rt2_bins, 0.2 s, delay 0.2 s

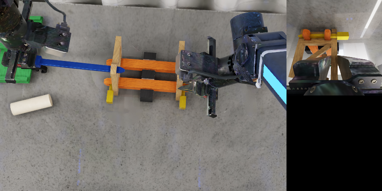R 467 -80 85, 3 68 -73, -100 6 1, 14. L 492 237 151, -2 -6 -100, 100 -9 -1, 22. Camera 163 2 834, 35 1 -94, 2 -100 0

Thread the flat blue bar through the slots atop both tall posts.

0 128 128 128 128 128 128 255 127 110 127 126 128 128 255
